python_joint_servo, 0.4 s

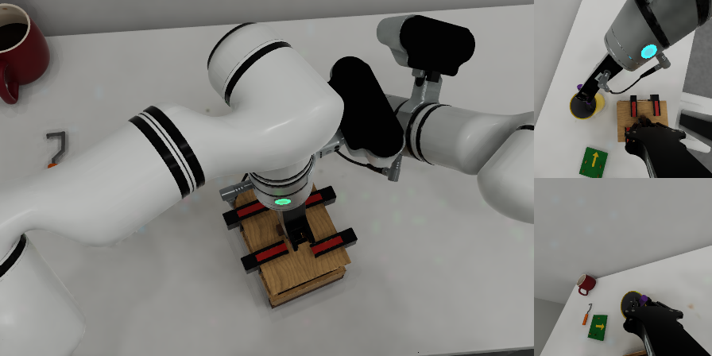R joints 41 102 45 62 49 -17 -132, 495 -48 101, 59 48 -65, 8 -83 -55, 21. L joints -72 -120 -64 -52 -48 83 197, 336 -12 105, 3 -7 -100, -96 -29 -1, 10. Camera 101 35 795, 39 -4 -92, -9 -100 0
right.servo_j([0.718, 1.774, 0.792, 1.085, 0.857, -0.300, -2.305])
right.gripper.move(0.021)
left.servo_j([-1.253, -2.100, -1.118, -0.909, -0.845, 1.442, 3.438])
left.gripper.move(0.010)

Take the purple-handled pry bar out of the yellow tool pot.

right.servo_j([0.724, 1.767, 0.788, 1.083, 0.872, -0.298, -2.305])
right.gripper.move(0.000)
left.servo_j([-1.191, -2.029, -0.973, -1.064, -0.955, 1.445, 3.620])
left.gripper.move(0.000)
